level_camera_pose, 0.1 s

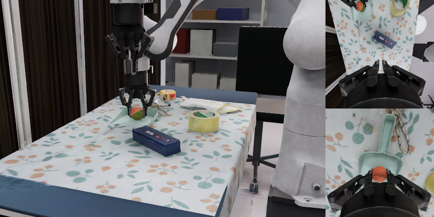R -89 377 1230, 0 100 0, 99 0 -12, 39. L -83 159 923, 1 100 0, 93 -1 -37, 12. Camera 406, 0 28 96, 100 0 0
R478594557500600500599500488039 L479540481501600500593499463012

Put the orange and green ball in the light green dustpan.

R478594557501600500599500488007
